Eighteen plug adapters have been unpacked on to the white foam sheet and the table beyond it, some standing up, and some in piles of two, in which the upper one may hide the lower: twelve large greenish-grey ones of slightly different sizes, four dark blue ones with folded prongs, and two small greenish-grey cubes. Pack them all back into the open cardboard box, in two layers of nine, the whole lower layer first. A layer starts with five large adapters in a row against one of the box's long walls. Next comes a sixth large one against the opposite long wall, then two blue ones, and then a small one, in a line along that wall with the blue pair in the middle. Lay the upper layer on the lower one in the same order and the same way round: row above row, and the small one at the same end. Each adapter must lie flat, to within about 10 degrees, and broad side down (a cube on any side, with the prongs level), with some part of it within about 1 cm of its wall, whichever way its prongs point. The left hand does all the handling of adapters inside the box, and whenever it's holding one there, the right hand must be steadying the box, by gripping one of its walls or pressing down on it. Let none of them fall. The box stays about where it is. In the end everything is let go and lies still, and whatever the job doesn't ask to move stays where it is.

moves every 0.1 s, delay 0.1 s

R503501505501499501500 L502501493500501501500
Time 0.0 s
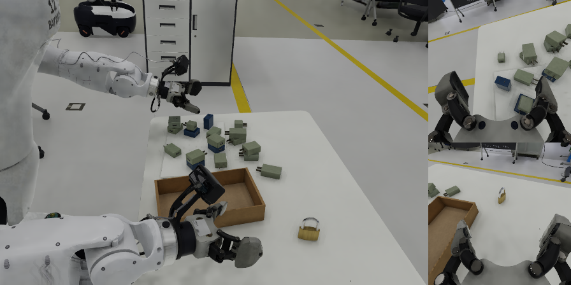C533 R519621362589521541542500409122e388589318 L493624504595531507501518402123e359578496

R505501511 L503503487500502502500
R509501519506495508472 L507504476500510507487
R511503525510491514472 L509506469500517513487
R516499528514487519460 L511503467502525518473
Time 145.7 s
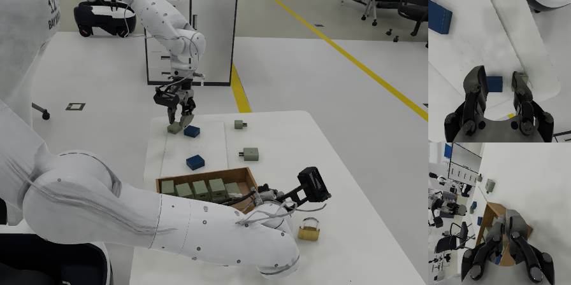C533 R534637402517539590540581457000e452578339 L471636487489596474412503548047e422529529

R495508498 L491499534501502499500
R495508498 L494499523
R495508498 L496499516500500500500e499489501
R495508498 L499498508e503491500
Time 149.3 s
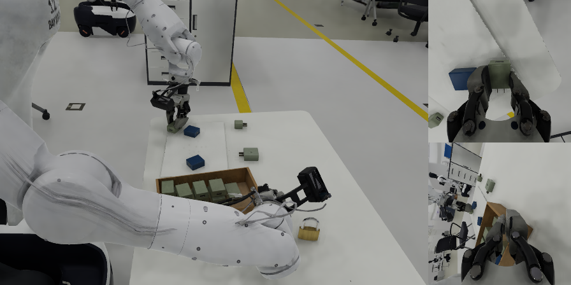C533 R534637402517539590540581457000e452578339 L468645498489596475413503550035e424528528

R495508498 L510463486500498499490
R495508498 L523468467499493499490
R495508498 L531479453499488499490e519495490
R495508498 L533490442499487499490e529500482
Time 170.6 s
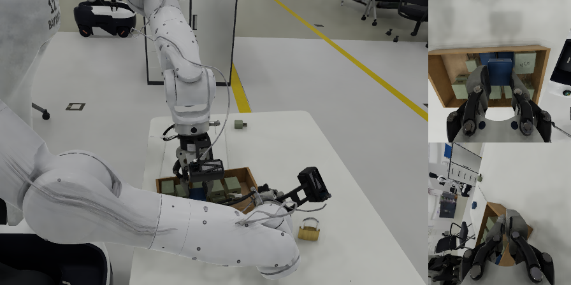C533 R534637402517539590540581457000e452578339 L492633397509596474402503480038e460532476

R495508498 L501497498
R495508498 L501498498
R495508498 L501498498
R495508498 L501499499
R495508498
R495508498
R495508498
R495508498
R495508498 L500504500
R495508498 L501509501
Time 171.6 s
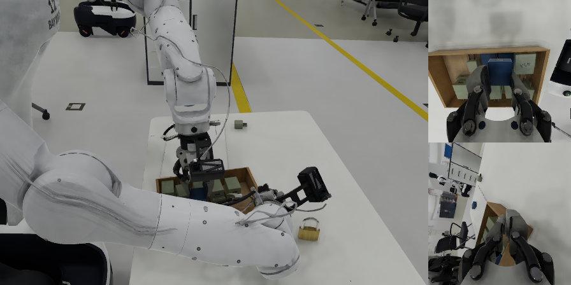C533 R534637402517539590540581457000e452578339 L493632397509596474402504480038e460533476

R495508498 L499519502
R495508498 L498526502
R495508498 L494523500
R495508498 L492517499
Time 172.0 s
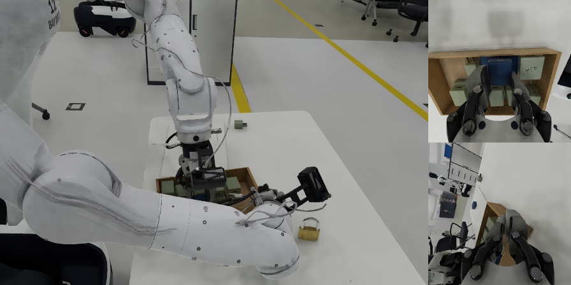C533 R534637402517539590540581457000e452578339 L493639397509596474402504480038e459536475

R495508498 L492510497
R495508498 L492507498
R495508498 L494504499
R495508498 L496503500
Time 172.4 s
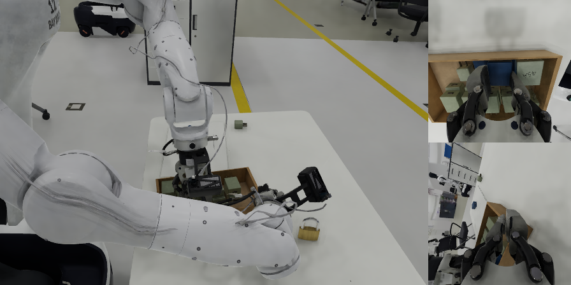C533 R534637402517539590540581457000e452578339 L491642396509596474402504481038e459538473

R495508498 L498502500500499500514
R495508498 L498502500500499500505
R495508498 L497502500
R495508498 L498502501
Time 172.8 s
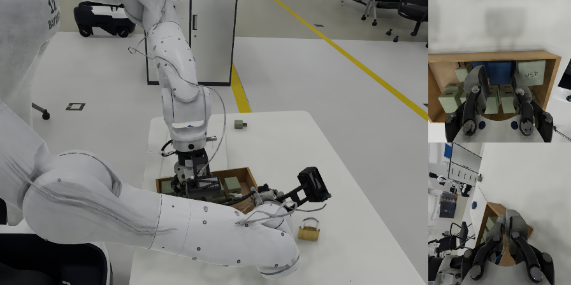C533 R534637402517539590540581457000e452578339 L491642396509596474402504480044e459538474

R495508498
R495508498
R495508498
R495508498
R495508498
R495508498
R495508498
R495508498
R495508498
R495508498
R495508498
R495508498 L498494498
R495508498 L496487496
R495508498 L498480497
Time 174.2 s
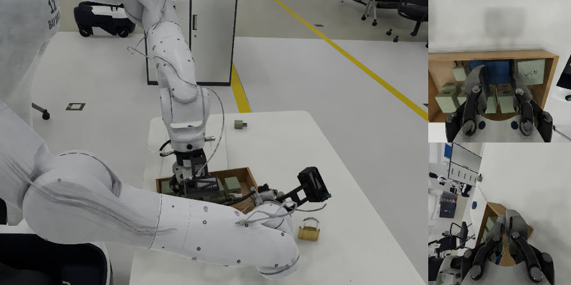C533 R534637402517539590540581457000e452578339 L489642396509596474402504480043e459538474

R495508498 L500476500
R495508498 L501482518499497500500
R495508498 L501488533499494500500
R495508498 L501495552499489499500
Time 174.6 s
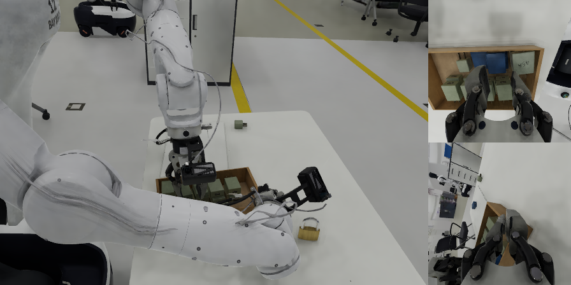C533 R534637402517539590540581457000e452578339 L488634402510596473403503476043e457534483

R495508498 L499498562498485499500e479500561
R495508498 L498500570498482499507e470504566
R495508498 L496501570497479500507
R495508498 L496501571496479499509
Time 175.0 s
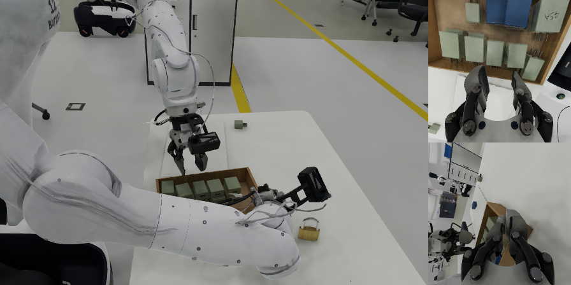C533 R534637402517539590540581457000e452578339 L488634423517595473410504457047e450533502

R495508498 L497501572497479498505
R495508498 L496502573498478499506
R495508498 L496502571498479499500e449501541
R495508498 L495502571498479498500e447501536
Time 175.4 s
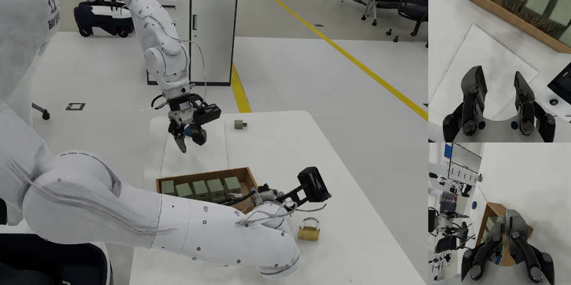C533 R534637402517539590540581457000e452578339 L486634455528593476429504430056e431531523

R494508498 L495502572498478498500
R495508498 L495502567499481498500
R495508498 L496501561499484498500
R495508498 L496501549499490499500
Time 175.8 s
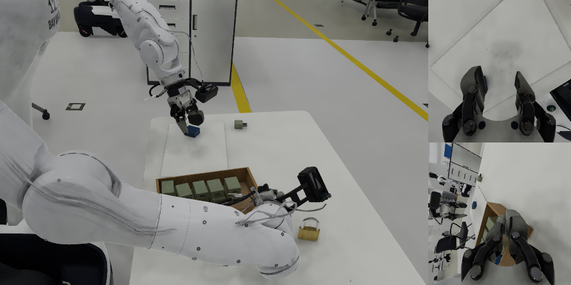C533 R534637402517539590540581457000e452578339 L484635480537591482450504414056e414529532

R495508498 L497501541500494500500
R495508498 L498501529500497500500
R495508498 L499500520e488501503
R495508498 L500500510e492503502
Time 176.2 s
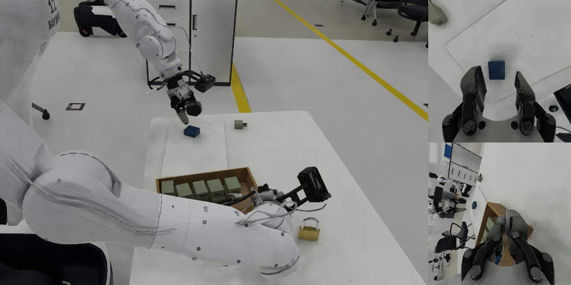C533 R534637402517539590540581457000e452578339 L483635492538591483454503411056e407528535

R495508498 L500501504
R495508498
R495508498
R495508498
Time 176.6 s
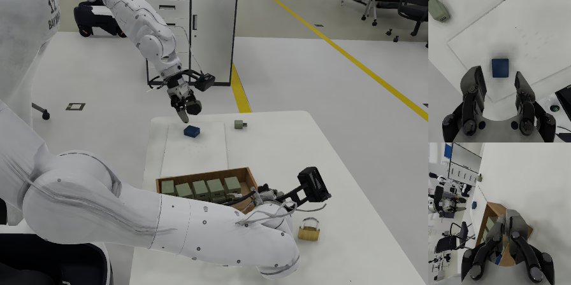C533 R534637402517539590540581457000e452578339 L483635494538591484454503411056e406529535

R495508498
R495508498
R495508498
R495508498
R495508498 L501506500
R495508498 L501512500
R495508498 L500523499500501500500
R495508498 L499531499
R495508498 L497527498
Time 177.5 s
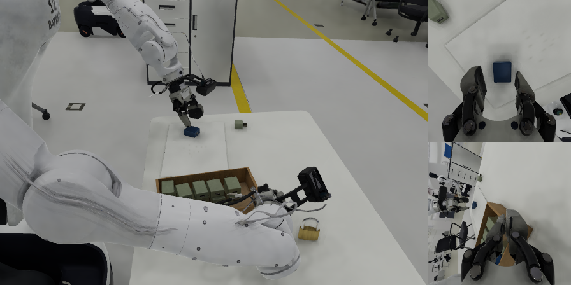C533 R534637402517539590540581457000e452578339 L485643494539590484454504411056e409531534

R495508498 L497518498
R495508498 L499508499500501500467
R495508498 L499503500500501500467
R495508498 L499501499500500500479
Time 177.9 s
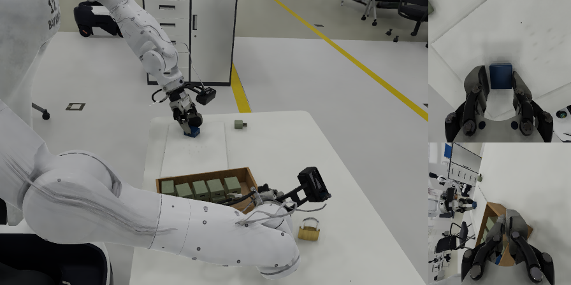C533 R534637402517539590540581457000e452578339 L484647493539591483453504412042e411534533

R495508498 L499501500500500501486
R495508498 L499501500500500501486
R495508498 L499501500500500500486
R495508498
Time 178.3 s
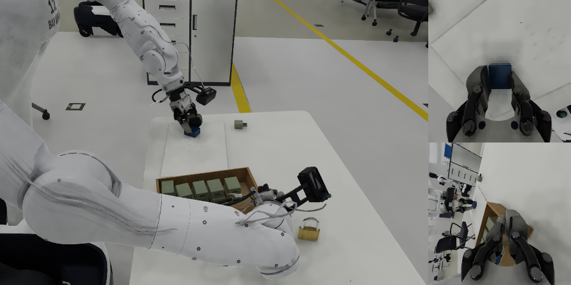C533 R534637402517539590540581457000e452578339 L484647493539591483453504412038e411534533

R495508498
R495508498
R495508498
R495508498
R495508498
R495508498
R495508498
R495508498 L499494500
R495508498 L499486500
R495508498 L505471490500501500490
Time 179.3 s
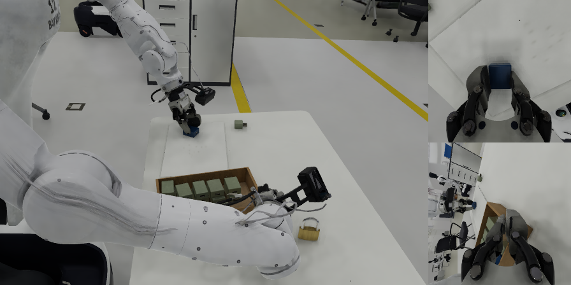C533 R534637402517539590540581457000e452578339 L482646493537591483453503412038e411533533

R495508498 L510460481500503499490
R495508498 L517465458499510497490
R495508498 L518477443499515497490
R495508498 L518487431499519498490
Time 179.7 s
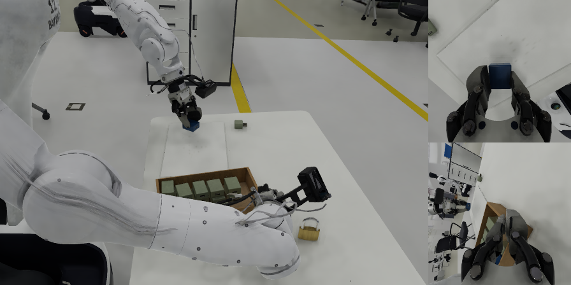C533 R534637402517539590540581457000e452578339 L485636483535592481445503416038e412531533

R495508498 L519491428499521499490e538518480
R495508498 L519493426499521499490e539521475
R495508498 L517496426498520499490
R495508498 L514497425498521499490
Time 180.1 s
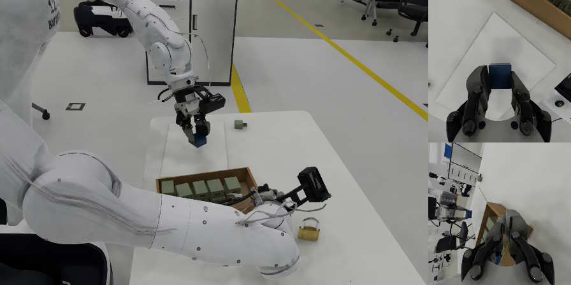C533 R534637402517539590540581457000e452578339 L491634452527592470422503438038e429537523

R495508498 L517495426499521499490
R495508498 L518493426499521498490
R495508498 L518493426499521498490e535515450
R495508498 L516494430499518499490e529516449
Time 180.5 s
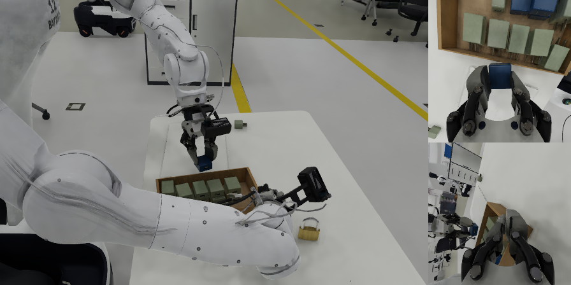C533 R534637402517539590540581457000e452578339 L497633424517592464407503464038e444542506

R495508498 L514495433498515499490
R495508498 L511496446499510499490
R495508498 L510495455499506499490
R495508498 L508494468
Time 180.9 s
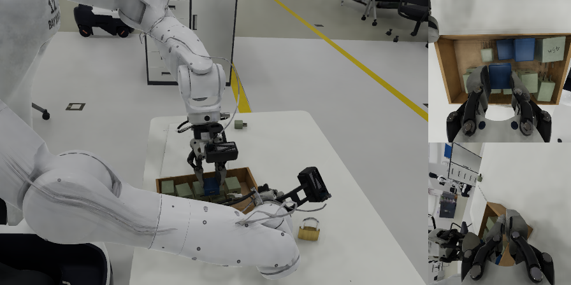C533 R534637402517539590540581457000e452578339 L500634405512591461403503478038e452546491

R495508498 L506494477
R495508498 L505495489
R495508498 L503495495
R495508498 L503496498
